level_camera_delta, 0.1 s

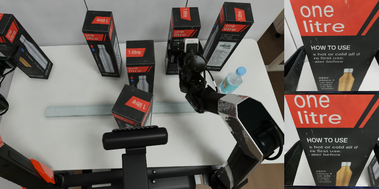R 138 565 458, -1 5 100, 100 0 1, 94. L -505 559 443, 10 4 99, 100 0 -10, 94. Camera 790, -2 91 41, 100 2 0

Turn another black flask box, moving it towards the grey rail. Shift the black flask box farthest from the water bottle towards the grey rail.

R501500523500501500501 L504504523499501500501
